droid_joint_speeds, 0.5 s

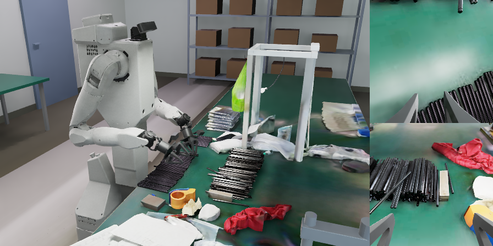R joints 30 -3 -4 126 -5 -27 1, 450 -250 167, 93 0 -36, -1 -100 -2, 89. L joints -5 29 -37 -118 63 46 -35, 415 10 81, 48 -43 -76, -33 -90 29, 28. Camera 961 -1656 903, -32 88 -34, 94 34 0

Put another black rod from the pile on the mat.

[0.00, 0.00, 0.00, 0.00, 0.00, 0.00, 0.00, 0.01, 0.35, -0.08, -0.22, 0.28, 0.19, -0.08, -0.08, 0.68]
